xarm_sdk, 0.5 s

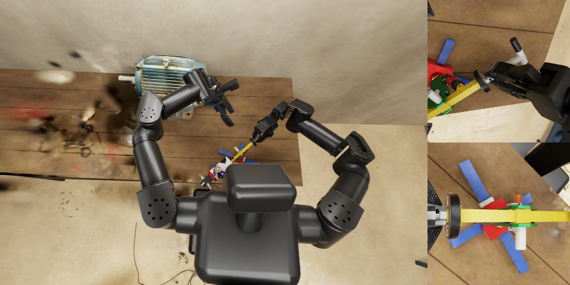R 391 -130 174, -27 22 -94, 71 70 -4, 21. L 450 14 266, -38 -59 -72, -89 1 46, 103. Camera 50 92 1179, 29 2 -96, 8 -100 0
right.set_servo_cartesian([390.6, -130.2, 174.1, -177.8, -20.4, 133.9])
right.set_gripper_position(175)
left.set_servo_cartesian([449.6, 13.8, 266.0, 147.2, -31.7, -71.9])
left.set_gripper_position(850)

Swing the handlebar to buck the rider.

right.set_servo_cartesian([388.5, -128.5, 180.9, -178.1, -18.1, 134.3])
right.set_gripper_position(0)
left.set_servo_cartesian([449.6, 13.7, 266.1, 147.3, -31.6, -71.9])
